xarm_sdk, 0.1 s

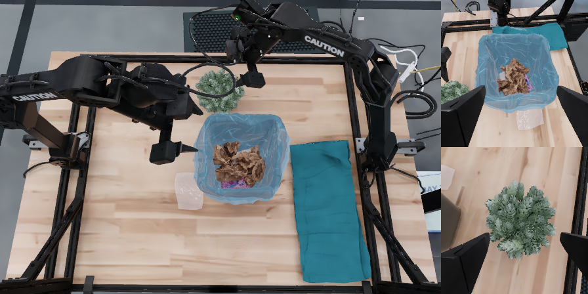R 217 -28 182, -11 49 -86, 97 23 1, 80. L -37 64 361, -6 -67 -74, -100 9 0, 79. Camera -298 11 1019, 32 0 -95, 1 -100 1
right.set_servo_cartesian([217.3, -28.0, 181.7, 179.2, -30.3, 103.7])
right.set_gripper_position(848)
left.set_servo_cartesian([-36.7, 63.7, 360.7, 179.9, -42.5, -94.8])
left.set_gripper_position(843)

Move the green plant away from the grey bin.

right.set_servo_cartesian([215.8, -22.2, 170.9, 179.1, -30.3, 103.1])
right.set_gripper_position(845)
left.set_servo_cartesian([-36.9, 63.9, 360.6, 179.8, -42.5, -94.8])
left.set_gripper_position(850)
